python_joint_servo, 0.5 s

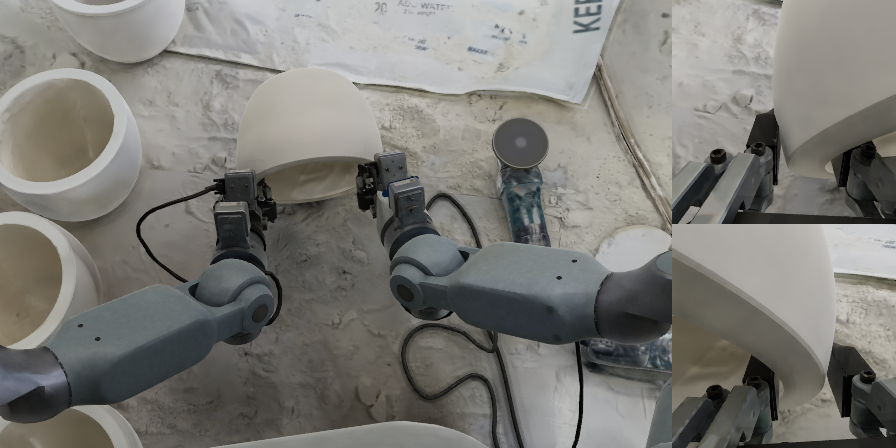R joints -22 57 -66 72 80 16 36, 573 -146 110, 81 10 -58, 10 -99 -4, 28. L joints 25 -68 61 -68 -76 -12 -44, 576 47 109, 81 -9 -58, -9 -100 3, 26. Camera 94 -23 1201, 33 -5 -94, -14 -99 0
right.servo_j([-0.388, 0.990, -1.144, 1.265, 1.388, 0.282, 0.622])
right.gripper.move(0.028)
left.servo_j([0.438, -1.193, 1.070, -1.182, -1.331, -0.215, -0.760])
left.gripper.move(0.026)

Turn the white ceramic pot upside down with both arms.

right.servo_j([-0.510, 1.083, -1.131, 1.063, 1.177, 0.569, 0.630])
right.gripper.move(0.000)
left.servo_j([0.521, -1.289, 1.124, -0.974, -1.129, -0.512, -0.770])
left.gripper.move(0.000)
